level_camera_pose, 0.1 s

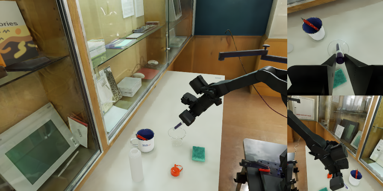R 171 550 735, -45 82 35, 65 3 76, 15. Camera 738, -3 49 87, 100 6 0
R543637434455582535565503576015

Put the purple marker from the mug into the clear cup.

R543641434455582535565503576010
